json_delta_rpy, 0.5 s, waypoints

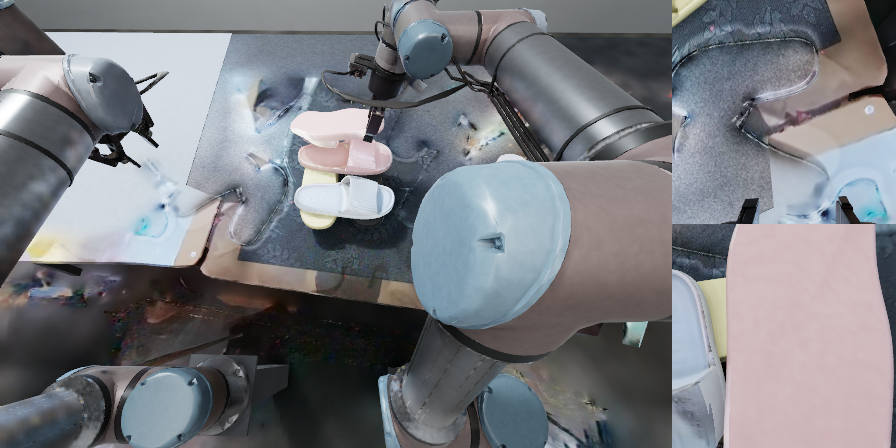R 614 -73 221, -10 18 -98, 98 -16 -13, 74. L 461 419 307, 14 1 -99, -87 48 -12, 50. Camera 78 3 764, 44 1 -90, 2 -100 0

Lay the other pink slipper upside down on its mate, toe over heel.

{"right": {"position": {"x": -1.3, "y": -3.0, "z": 2.8}, "rotation": {"roll": -8.5, "pitch": -6.0, "yaw": 9.6}, "grip": 0.39}, "left": {"position": {"x": 0.0, "y": 0.0, "z": 0.2}, "rotation": {"roll": 0.0, "pitch": -0.1, "yaw": 0.0}, "grip": 0.58}}
